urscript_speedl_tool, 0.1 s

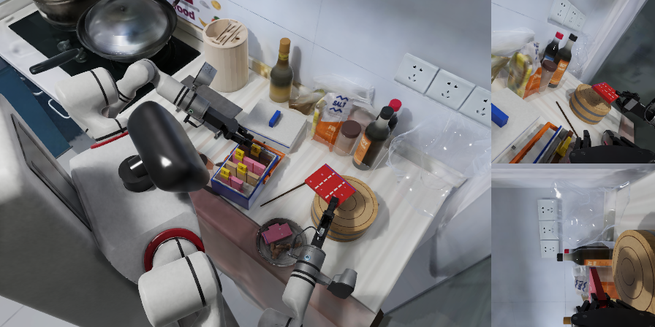R 218 826 405, 44 0 90, 2 100 -1, 12. L 2 807 590, 82 46 -33, -10 -46 -88, 30. Camera 978, 0 84 54, 100 0 0

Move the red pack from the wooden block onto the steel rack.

speedl(in_tool([-0.168, -0.081, 0.137, -0.01, 0.10, 0.01]), a=5) # right
rq_move(255) # right
speedl(in_tool([0.039, 0.029, 0.054, -0.12, 0.74, -1.16]), a=5) # left
rq_move(132) # left
